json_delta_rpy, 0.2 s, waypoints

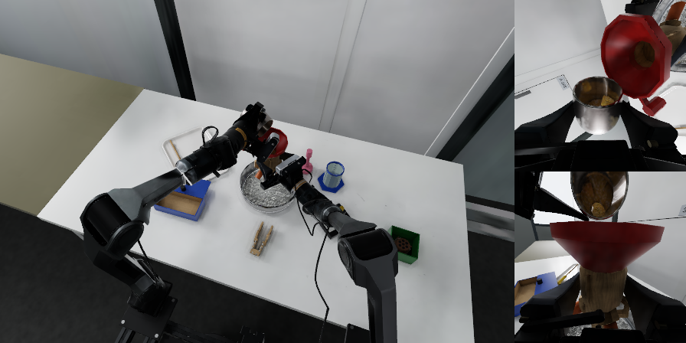R 451 107 183, 56 83 1, 83 -56 0, 64. L 462 160 314, 91 -3 -41, -37 38 -85, 73. Camera -109 -50 928, 55 19 -82, 33 -95 -1

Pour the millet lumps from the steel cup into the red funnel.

{"right": {"grip": 0.52}, "left": {"position": {"x": -5.4, "y": -0.3, "z": -1.9}, "rotation": {"roll": 6.6, "pitch": -2.1, "yaw": 0.8}, "grip": 0.63}}
